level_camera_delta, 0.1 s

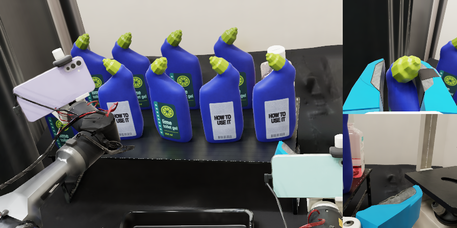R 201 647 757, 25 0 97, 97 3 -25, 141. L -387 534 955, -56 6 82, 82 -1 57, 52. Camera 883, -9 57 82, 99 16 0

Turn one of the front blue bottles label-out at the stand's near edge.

R500500500 L499506501499500500542
